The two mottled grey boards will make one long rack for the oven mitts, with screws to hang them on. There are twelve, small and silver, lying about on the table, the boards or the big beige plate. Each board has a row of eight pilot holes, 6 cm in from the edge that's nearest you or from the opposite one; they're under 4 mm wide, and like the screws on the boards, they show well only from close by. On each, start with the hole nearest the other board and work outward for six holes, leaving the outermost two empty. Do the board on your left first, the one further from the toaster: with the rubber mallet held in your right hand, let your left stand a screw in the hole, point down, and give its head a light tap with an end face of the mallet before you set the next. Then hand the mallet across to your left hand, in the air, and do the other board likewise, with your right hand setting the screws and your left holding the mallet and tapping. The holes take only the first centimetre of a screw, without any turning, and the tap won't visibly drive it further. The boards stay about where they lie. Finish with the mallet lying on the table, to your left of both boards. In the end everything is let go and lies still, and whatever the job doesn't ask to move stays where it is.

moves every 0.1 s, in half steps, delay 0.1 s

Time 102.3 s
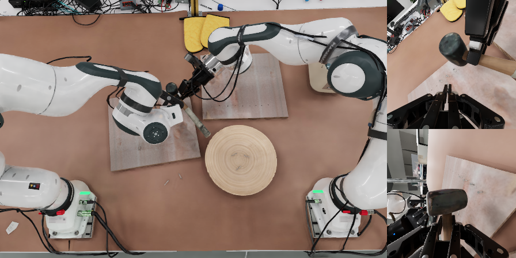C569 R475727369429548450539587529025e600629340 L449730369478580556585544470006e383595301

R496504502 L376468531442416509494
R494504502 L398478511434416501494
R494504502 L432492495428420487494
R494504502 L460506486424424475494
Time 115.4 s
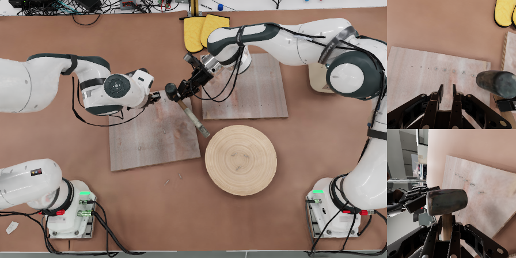C569 R472726368429549449539587529025e597631340 L446731365504592538596485525025e381591288

R348512503 L441506401556510533508e582514291
R330522506496498502490 L427508405558512533500e578528269
R336536511494498504490 L421508415554514528505
R348544515494500504490 L425506421552516524500
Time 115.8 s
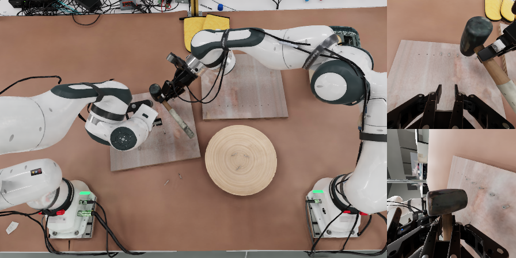C569 R453724366430549448539587529025e588639339 L444736344499584554599492515033e388592268

R386550517494500504490 L433504431546518518500
R418550519494498504490 L439504441540520514500
R452540518 L446506456534518510500
R472530518 L454512466528516508500
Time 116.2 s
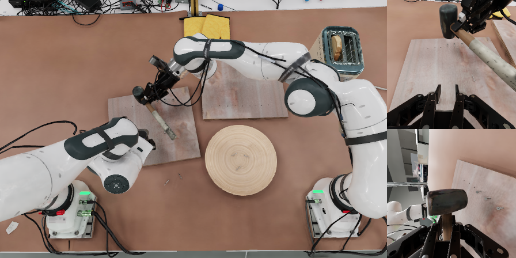C569 R439728366430547447539588527025e578653338 L437741329500575566600498503035e390597247

R484522514 L462520484522510504500
R490516506 L470526500518506504500
R490516500 L476528516516502502500
R490518496 L478528530514498504500e559596397
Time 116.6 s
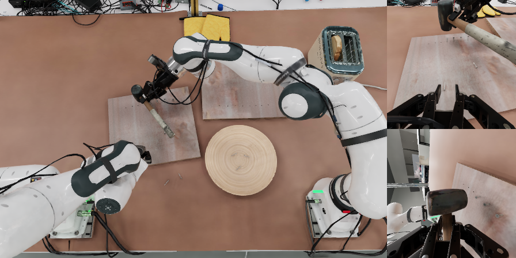C569 R438729368429546447538589527025e577658338 L435746322503572569600499497035e391603236

R490518498 L484520538512498502500e555598398
R490512504 L492512542512498502500
R492502510 L496500544514498500500
R496492512 L498494540514496500500e521560442
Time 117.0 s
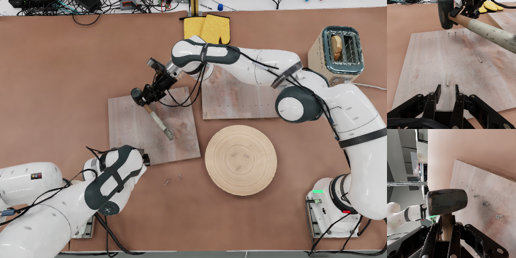C569 R437733367430546446538589527025e575660337 L433750322503572569600500496035e397609228

R500488510 L498492534512496500500
R502490506 L498492530510496500500
R504494500 L496490530508498502500
R504500496 L496490528508498502500
